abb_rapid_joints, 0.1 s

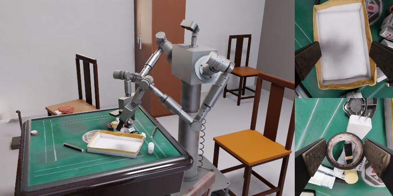R joints 158 -118 -93 -57 15 110 -80, 419 42 91, -2 5 -100, 82 57 2, 58. L joints 54 106 -84 -102 -18 100 2, 521 221 147, 35 -31 -88, -65 -76 1, 78. Camera 902 1674 862, -33 -88 -34, -94 35 0
T_ROB_R: MoveAbsJ [157.6,-117.8,-92.5,-57.1,14.9,109.9,-79.6], vmax, fine, tool0;
T_ROB_R: g_MoveTo 57.6;
T_ROB_L: MoveAbsJ [53.8,106.2,-84.4,-101.8,-17.6,100.2,2.5], vmax, fine, tool0;
T_ROB_L: g_MoveTo 78.0;

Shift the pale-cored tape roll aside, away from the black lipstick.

T_ROB_R: MoveAbsJ [149.8,-119.4,-93.1,-68.7,10.7,108.4,-66.9], vmax, fine, tool0;
T_ROB_R: g_MoveTo 51.4;
